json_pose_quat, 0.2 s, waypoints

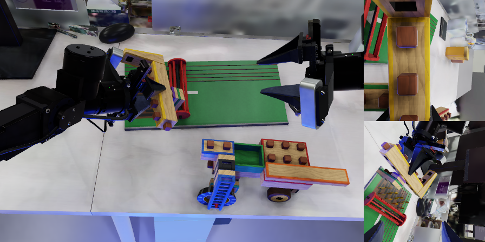R 366 -128 315, 17 91 -39, 34 31 89, 51. L 410 61 191, 56 -69 -46, 15 -47 87, 31. Camera -10 8 700, 57 0 -82, 7 -100 5
{"right": {"position": [0.366, -0.128, 0.315], "rotation": [0.028, -0.192, -0.810, -0.553], "gripper": 0.051}, "left": {"position": [0.410, 0.061, 0.191], "rotation": [0.472, 0.829, 0.212, 0.215], "gripper": 0.031}}

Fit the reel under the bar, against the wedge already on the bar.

{"right": {"position": [0.364, -0.130, 0.333], "rotation": [-0.012, -0.112, -0.795, -0.596]}, "left": {"position": [0.400, 0.031, 0.251], "rotation": [0.620, 0.744, 0.188, 0.163], "gripper": 0.000}}
